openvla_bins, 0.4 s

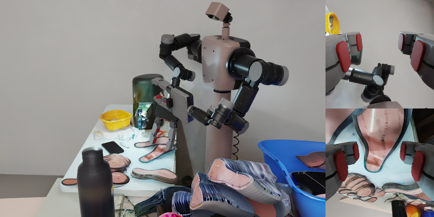R -11 206 1879, -22 97 6, 81 22 -55, 94. L -33 -98 1691, -60 -39 70, -5 -85 -52, 84. Camera 889, 0 -94 -34

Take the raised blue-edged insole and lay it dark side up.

124 144 129 128 130 128 226 128 128 128 128 128 128 206
